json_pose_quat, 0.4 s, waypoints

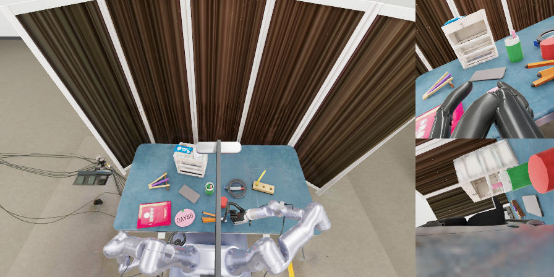R 289 -103 157, 78 63 -3, -24 24 -94, 48, tips -16 93 121, -32 127 144, -31 74 86, -43 74 67, -58 71 57. L 129 184 148, 98 -18 -5, -19 -91 -36, 31, tips 20 95 118, 44 117 142, 34 77 77, 47 83 63, 62 81 51. Camera -63 18 1289, 62 2 -79, 3 -100 0
{"right": {"position": [0.289, -0.103, 0.157], "rotation": [0.670, -0.586, 0.416, -0.188], "gripper": 0.048, "thumb": [-0.016, 0.093, 0.121], "index": [-0.032, 0.127, 0.144], "middle": [-0.031, 0.074, 0.086], "ring": [-0.043, 0.074, 0.067], "little": [-0.058, 0.071, 0.057]}, "left": {"position": [0.129, 0.184, 0.148], "rotation": [0.063, -0.698, 0.199, -0.685], "gripper": 0.031, "thumb": [0.020, 0.095, 0.118], "index": [0.044, 0.117, 0.142], "middle": [0.034, 0.077, 0.077], "ring": [0.047, 0.083, 0.063], "little": [0.062, 0.081, 0.051]}}

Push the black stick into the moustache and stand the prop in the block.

{"right": {"position": [0.346, -0.257, 0.160], "rotation": [0.659, -0.583, 0.326, -0.346], "gripper": 0.000, "thumb": [-0.016, 0.092, 0.122]}, "left": {"gripper": 0.036}}
